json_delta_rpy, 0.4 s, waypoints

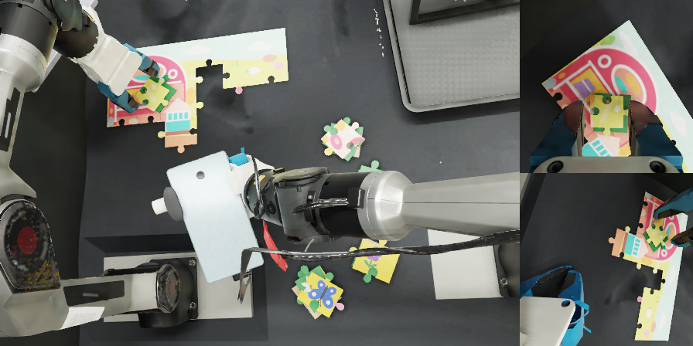R 156 147 28, 31 49 -81, 89 16 43, 0. L 327 282 35, 13 8 -99, 79 -61 6, 51. Camera 1 0 703, 23 14 -96, -9 -98 -16

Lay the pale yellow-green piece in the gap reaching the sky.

{"right": {"position": {"x": 0.1, "y": 0.0, "z": 0.0}, "rotation": {"roll": 0.0, "pitch": -0.1, "yaw": -0.1}}, "left": {"position": {"x": 6.5, "y": 5.5, "z": -17.2}, "rotation": {"roll": -0.7, "pitch": 4.3, "yaw": 0.0}}}
